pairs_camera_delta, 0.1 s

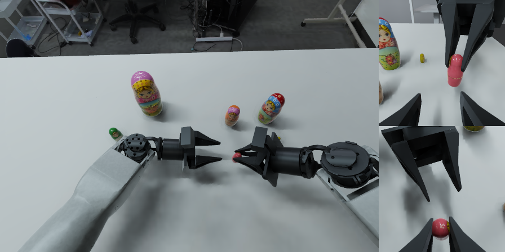R 126 77 477, -72 3 70, 36 -84 41, 17. L 74 68 506, 100 5 9, 0 90 -43, 43. Camera 559, -3 -44 -90

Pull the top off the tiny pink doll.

R: position x=+7 y=-23 z=+4 rotation rx=+0.7 ry=-1.7 rz=-4.8 grip=-14 | L: position x=+9 y=+0 z=+1 rotation rx=-0.2 ry=-0.6 rz=-0.3 grip=+1
